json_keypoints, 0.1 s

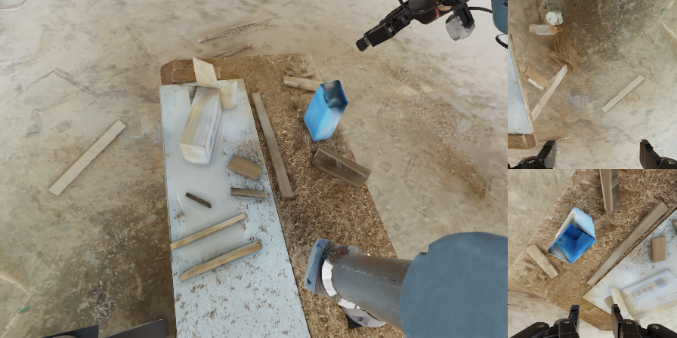R 512 -396 407, 36 31 -88, -62 79 2, 36. L 378 432 433, 47 -1 -88, 0 100 -1, 88. Camera 73 -13 773, 41 -17 -89, -21 -97 9
{"right": {"points": [468.1, -432.3, 512.8, 529.2, -417.6, 406.8, 494.5, -373.4, 407.8]}, "left": {"points": [321.5, 433.5, 538.6, 378.5, 486.1, 432.4, 378.5, 378.5, 433.7]}}

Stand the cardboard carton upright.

{"right": {"points": [568.7, -387.7, 445.5, 620.9, -345.4, 342.2, 572.1, -317.8, 344.0]}}
